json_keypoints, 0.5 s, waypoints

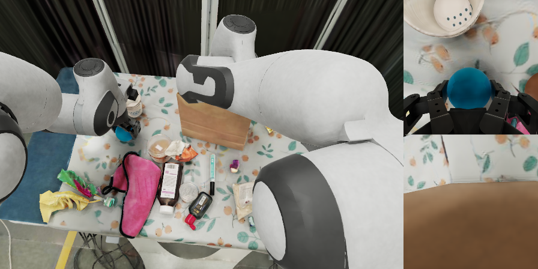R 575 -44 141, 2 17 -99, -22 -96 -17, 42. L 506 232 43, 1 0 -100, -22 -98 0, 59. Camera 96 -67 866, 46 4 -89, 10 -100 0
{"right": {"points": [572.5, -64.1, 259.0, 582.1, -14.3, 145.9, 568.5, -74.2, 135.5]}, "left": {"points": [504.5, 232.6, 162.6, 497.2, 194.0, 42.6, 514.6, 270.7, 42.6]}}

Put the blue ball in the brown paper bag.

{"right": {"points": [545.3, -105.4, 463.7, 557.8, -54.7, 351.4, 541.6, -113.1, 340.1]}, "left": {"points": [528.3, 165.5, 376.0, 521.3, 137.3, 257.9, 530.1, 175.0, 254.8]}}
